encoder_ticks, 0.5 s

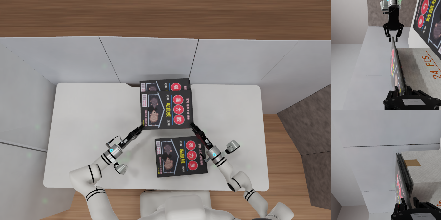R joints 4 103 -136 -80 30 -31 87, 409 -71 222, 81 59 0, 0 -1 -100, 25. L joints -49 -90 56 -53 -113 -105 257, 405 172 223, 67 -74 0, 0 -1 -100, 25. Camera 184 62 1372, 26 0 -97, -2 -100 0
2093,3217,502,1134,2391,1700,3042,25,1493,1024,2690,1440,767,857,4977,25

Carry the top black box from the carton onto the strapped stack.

2096,3252,510,1131,2390,1725,3023,0,1465,1015,2683,1413,758,870,4993,0
